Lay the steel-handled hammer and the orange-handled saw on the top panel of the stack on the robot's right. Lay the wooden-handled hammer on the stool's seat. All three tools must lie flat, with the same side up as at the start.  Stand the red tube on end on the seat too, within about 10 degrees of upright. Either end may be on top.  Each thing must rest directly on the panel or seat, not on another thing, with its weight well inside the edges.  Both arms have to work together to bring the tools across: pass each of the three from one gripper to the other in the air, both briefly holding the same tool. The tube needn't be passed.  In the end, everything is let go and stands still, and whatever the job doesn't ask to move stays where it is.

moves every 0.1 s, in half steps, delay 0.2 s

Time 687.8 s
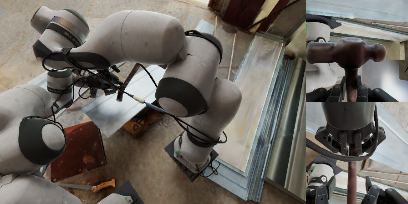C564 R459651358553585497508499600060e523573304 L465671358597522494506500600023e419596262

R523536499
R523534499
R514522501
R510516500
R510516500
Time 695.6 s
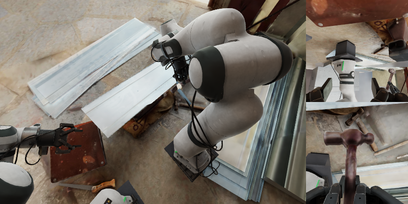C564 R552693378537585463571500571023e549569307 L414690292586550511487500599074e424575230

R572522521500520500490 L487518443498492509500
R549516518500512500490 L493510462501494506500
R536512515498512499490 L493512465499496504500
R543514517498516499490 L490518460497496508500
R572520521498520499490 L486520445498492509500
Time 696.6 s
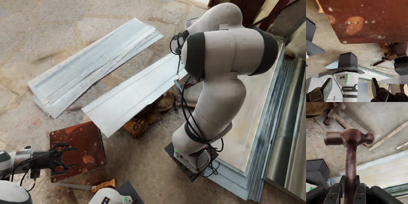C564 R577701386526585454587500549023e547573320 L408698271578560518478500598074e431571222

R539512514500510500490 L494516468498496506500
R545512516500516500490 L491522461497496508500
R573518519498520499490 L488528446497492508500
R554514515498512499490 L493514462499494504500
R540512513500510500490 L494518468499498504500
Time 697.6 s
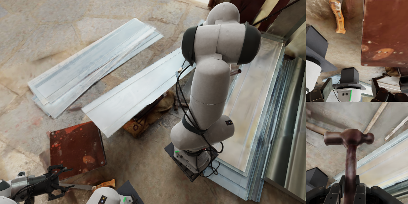C564 R607709393513585449597499523023e550584340 L404709248568569523468500595074e433570216

R577514510498518499490 L491538451497496508500
R560512507498510499490 L495524469
R544508508498508499490 L496526475498498503500
R548504506498512499490 L494536468498496506500
R578510503498516499490 L495546456497496508500
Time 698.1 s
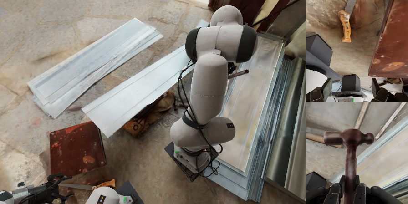C564 R620711396507585448599500513023e556592349 L402716240564573524466500594074e431570214

R560512500497510500490 L496528472
R546506502499508502490 L497530483498498503500
R548502503500510500490 L498540479499498504500
R578506498500514497490 L501554471498498506500
R560506492498508499490 L500536483
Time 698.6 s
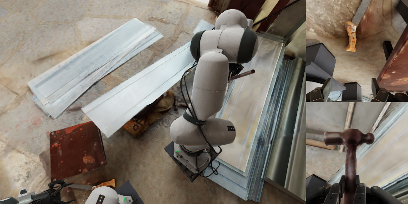C564 R633713397501585447600500503023e562599354 L401725232560577524464500593074e427572214

R547504497497508500490 L502532494499498504500
R548500498498510499490 L506542495498498506500
R579502491498512499490 L512558491498498506500
R562506491498508499490 L508540496
R548502493498506499490 L505534504499498504500
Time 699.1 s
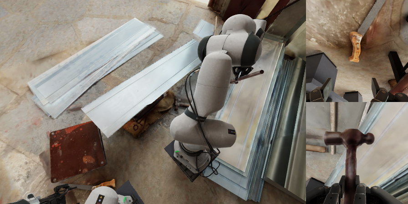C564 R649714396496585447600500493023e572607357 L403736228556580523462500593074e419575216

R550498497498508499490 L508536506
R575498486500512500490 L516550505498498506500
R562502484500508500490 L509536504
R546502492498506499490 L507528508
R533498499497506498490 L508524509499500502500
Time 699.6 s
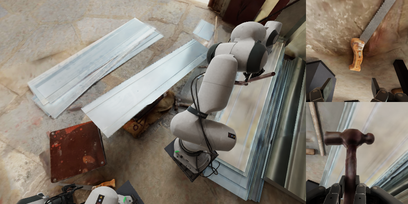C564 R665715393492585448599500485023e584617357 L406747228553582522462500592074e411580219

R546498494498506499490 L510532507
R548500486500506500490 L508524509498500503500
R528500493 L502514507
R516498499 L504512505
R518500496498502499490 L506514505
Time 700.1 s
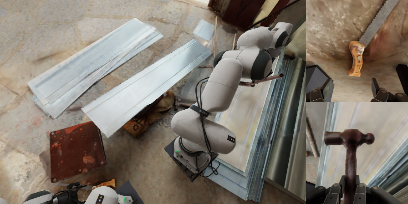C564 R675715392489585449598500480023e593626355 L408753229551584521462500592074e406584222

R522500491 L504514505500498503500
R523500492 L501512506
R517502497498502499490 L504510505
R515502496 L504510505
R514500495 L501508506
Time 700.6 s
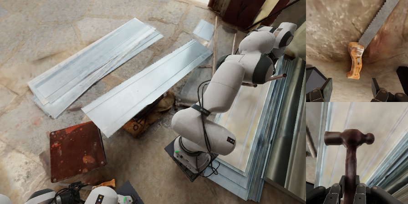C564 R678715392488585449598500479023e597630354 L409755230550584521461499592074e404585222

R512500494 L501508506
R505500496 L500506503
R502502497 L499504502
R505502496 L496502502
R505500496
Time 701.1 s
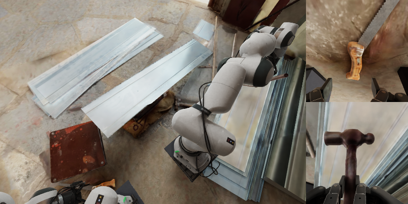C564 R680715391488585449598500478023e599633353 L410757230550584521462500592074e403586223

R505500496
R504500495
hold
hold
hold
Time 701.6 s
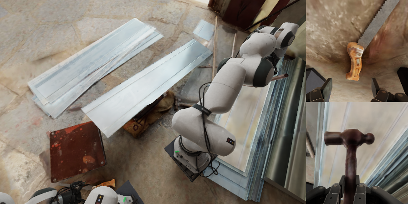C564 R680715391488585448598500478023e599633353 L410757231550584521461499592074e402587223

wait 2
R498510499501502498490 L506510502
R498518496504502498490 L509520504
R495538494510502497490 L517544507
R492548491514502498490 L522560511
R492538491511500498490 L518548509499502502500
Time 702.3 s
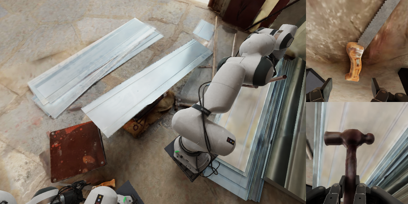C564 R680718390489586450597499477023e598631354 L411760231550584522461499592074e399589223

R491540486515500496490 L517546507
R492546484524502495490 L519550511
R491534486518502496490 L518542506
R490528480521500495490 L509530504
R491526486530500493490 L504514505
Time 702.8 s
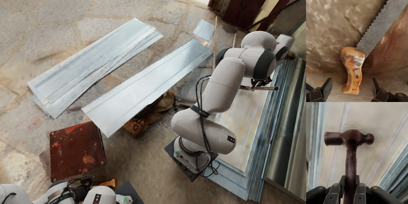C564 R679731386492593464597499475023e592617353 L418775234550584521462500593074e388603224

R487536473542500491490 L510514503
R488544469542500491490 L506514499
R489544477539500491490 L497504500500500503460
R491540486540500490490 L498498499499500502460
R500500500500500500490 L500500500500500500460
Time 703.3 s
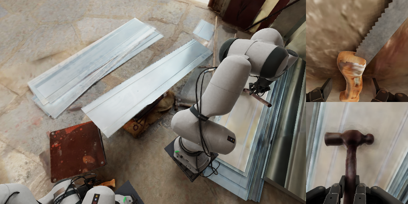C564 R678737380498599490597499476023e589605347 L419777235550584521462499592072e384608223

R500500500500500500490 L500500500500500500460
R502490504493502502490 L498500499500500500460
R503502510507500498490 L500500497500500500460
R500506493 L500500497500500500460
L500500497500500500460
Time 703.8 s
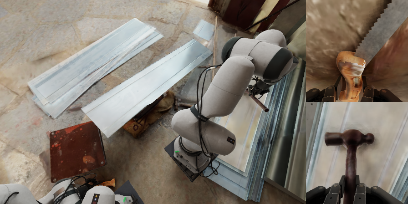C564 R677738380499600496597500476023e589602344 L419777236549584522461499592040e384608223

L500500497499500502460
hold
hold
hold
hold
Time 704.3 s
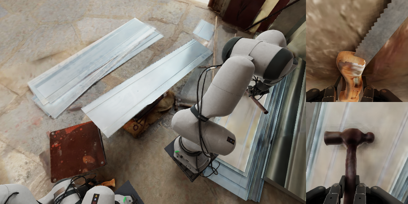C564 R677739379499600496597500476023e590602344 L419777235549585521461499592040e384608222

R498502499506500499490
R497506498508500499490
R495512494521500495490
R494518491530500493490
R494526485537500490490
R492528484539500491490
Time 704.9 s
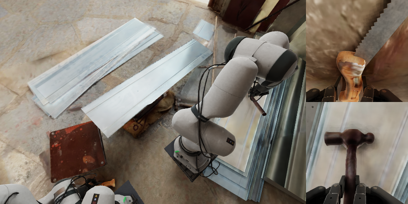C564 R677740379502600506597500476023e592600340 L419777235549585521461499592040e384608222

R494532488539498491490
R496532489539498491490
R498522493524500495490
R498520496519500494490
R496520505519502494490
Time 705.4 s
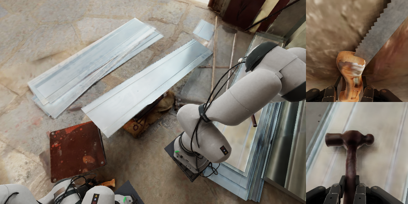C564 R676748375509591539597501476023e605599324 L419777235549585521461499592040e384608222

R496524502524502495490
R503520492515500496490
R501514496512500497490
R495514504512500497490
R495516504515500496490
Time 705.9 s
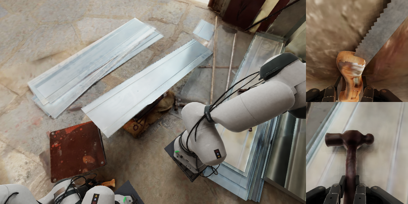C564 R676752374512585551597500476023e613602315 L419777235549585521461499592040e384608222

R501516498512502497490
R500512500508502499490
R499510502
R499510502
R499510502
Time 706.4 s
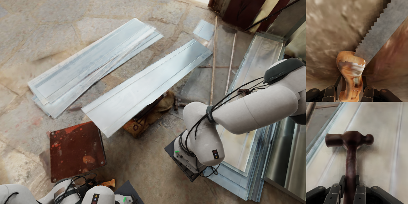C564 R676754374514579559597500476023e615604311 L419777235549585521461499592040e384608222

R499510502503500500529
R499510502503500500529
R499510502502500501529
R494510498499500502520
R496504499499500502511
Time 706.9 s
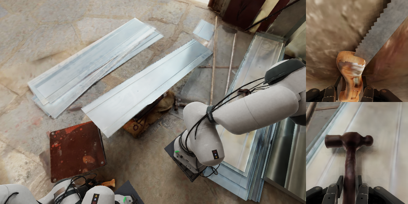C564 R676754375515578560597500476036e616605311 L419777235549585521461499592040e384608222

hold
hold
hold
hold
hold
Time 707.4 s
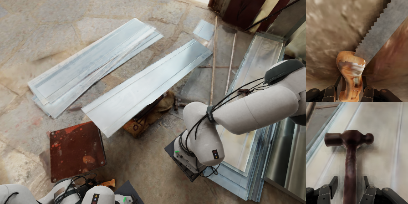C564 R676755375514579560597501476052e616605311 L419777235549585521461499592040e384607222

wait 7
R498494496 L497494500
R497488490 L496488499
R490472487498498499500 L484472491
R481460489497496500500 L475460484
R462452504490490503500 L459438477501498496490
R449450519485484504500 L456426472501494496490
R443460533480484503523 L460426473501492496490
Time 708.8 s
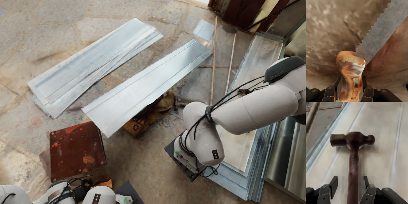C564 R672748372512580558598500480052e611599311 L413769233549584522460499592040e391599223

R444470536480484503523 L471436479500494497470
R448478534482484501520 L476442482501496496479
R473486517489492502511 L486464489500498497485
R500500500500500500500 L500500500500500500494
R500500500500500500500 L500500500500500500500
